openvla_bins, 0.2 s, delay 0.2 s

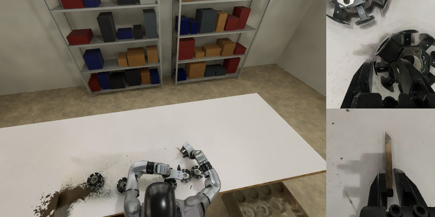R 155 330 1033, -42 21 89, 75 -47 46, 12. L 50 462 906, 24 71 66, -18 70 -69, 32. Camera 992, -2 -70 -72

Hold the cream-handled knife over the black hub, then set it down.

128 128 128 128 128 128 0 128 128 128 128 128 128 52
